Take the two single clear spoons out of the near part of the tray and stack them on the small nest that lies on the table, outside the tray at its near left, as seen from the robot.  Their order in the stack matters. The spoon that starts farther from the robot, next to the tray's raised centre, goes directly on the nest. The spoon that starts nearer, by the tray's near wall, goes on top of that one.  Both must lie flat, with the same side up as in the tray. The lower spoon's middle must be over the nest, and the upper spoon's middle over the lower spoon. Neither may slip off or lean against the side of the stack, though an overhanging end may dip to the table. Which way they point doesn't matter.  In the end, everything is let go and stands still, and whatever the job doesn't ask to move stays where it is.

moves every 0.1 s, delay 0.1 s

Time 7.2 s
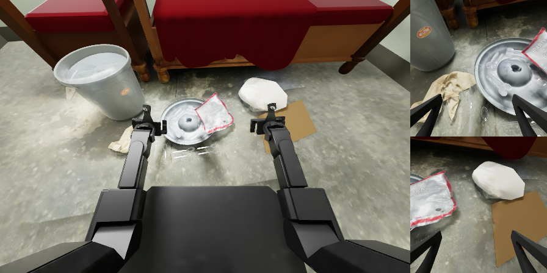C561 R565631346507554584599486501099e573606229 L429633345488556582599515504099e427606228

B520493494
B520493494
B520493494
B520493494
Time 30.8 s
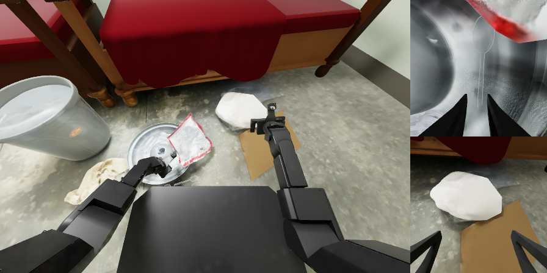C561 R565631346507554584599486501099e573606229 L439697300515598514569500428028e412600238

L509506500
L508503499
L507501500
L507501500
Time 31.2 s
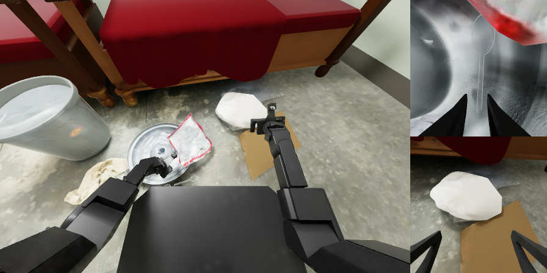C561 R565631346507554584599486501099e573606229 L440699301515598513569499428028e413600240

L507501500
L507500500
L507500500
L504500500
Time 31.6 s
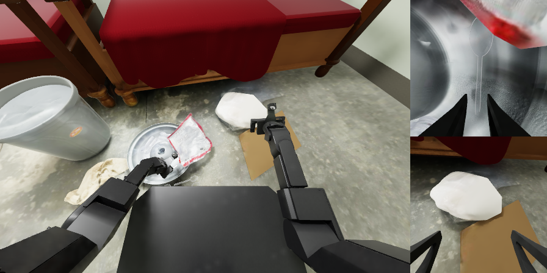C561 R565631346507554584599486501099e573606229 L441699300515598513569499428028e414600240

hold
hold
hold
L500501500501502500500
L500503500501503500500
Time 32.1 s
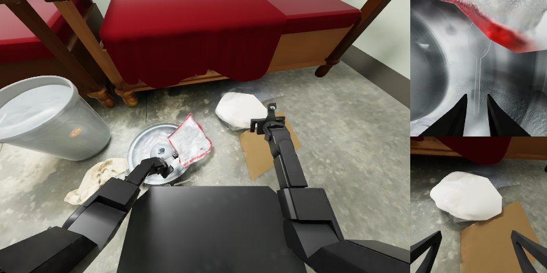C561 R565631346507554584599486501099e573606229 L441699301516598514569499428028e414600240

L499505499
L498505500500502500500
L499505500
L499505500
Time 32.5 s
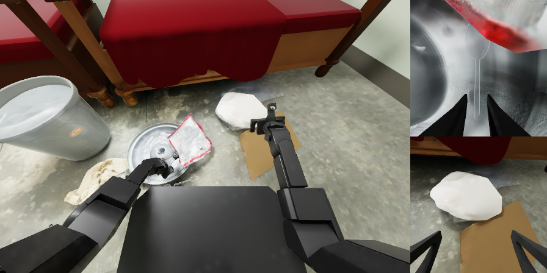C561 R565631346507554584599486501099e573606229 L441700301516598514567500426028e414600242

L500505499
L500504499
L499502499
hold
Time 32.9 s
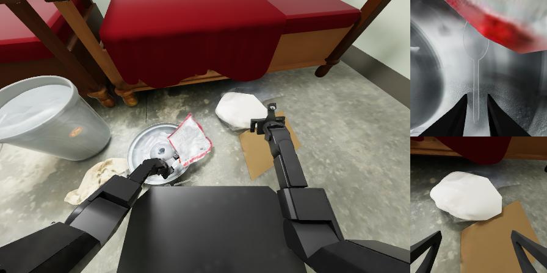C561 R565631346507554584599486501099e573606229 L442702301517598514567499425028e415600243

L499501500500500500473
L499501500500500500473
L499501499500500500486
L499501498500500501495
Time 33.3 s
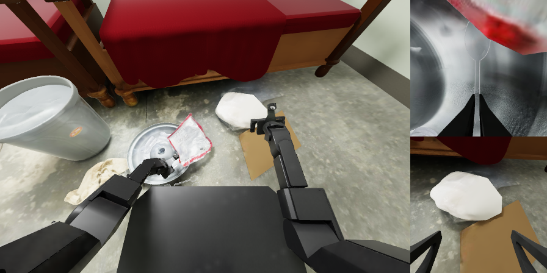C561 R565631346507554584599486501099e573606229 L441702301517598514567499425006e415600243

L499501498500500501495
L500501499500500500495
hold
hold
L499501498
L499501498
L499501498
hold
hold
hold
L499501498
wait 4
L494491493
L488481488
L484469486
L478462487501498500495
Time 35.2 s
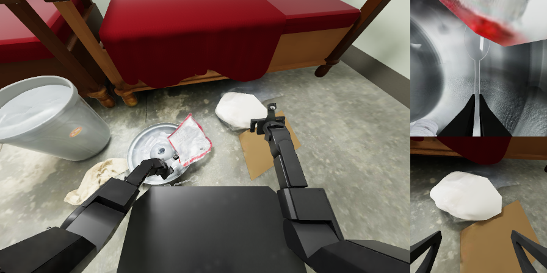C561 R565631346507554584599486501099e573606229 L440698298516598512566499425006e412600238

L476455491503494500495
L475453492504492500495
L469466487504487500495
L464479486503482500495
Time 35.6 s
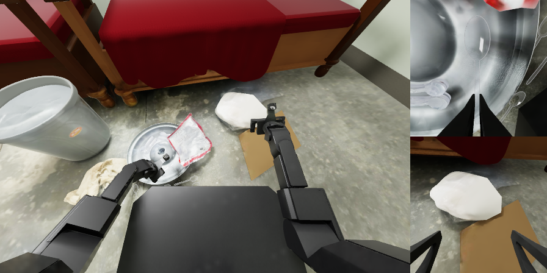C561 R565631346507554584599486501099e573606229 L432684292514598513573499432006e404597223

L476490490501488500495
L475494489501489500495
L468494489501485500495
L469495487501487501495
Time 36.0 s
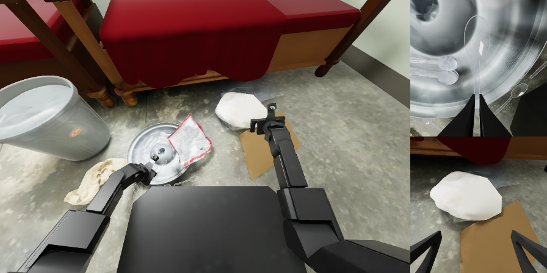C561 R565631346507554584599486501099e573606229 L422681288512598517585499447006e402596214

L469497481500487501495
L468495482501484500495
L472495485500487501495
L472497482500487501495
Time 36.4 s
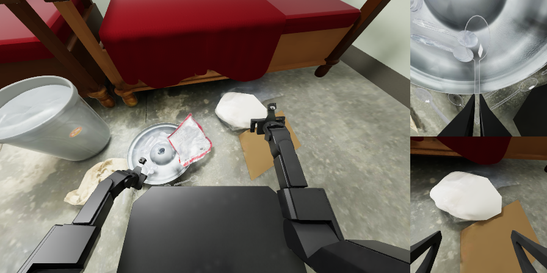C561 R565631346507554584599486501099e573606229 L412681282508598519594499465006e402594206

L470496483501483500495
L476497484501487500495
L478499480500487500495
L476500479500483500495
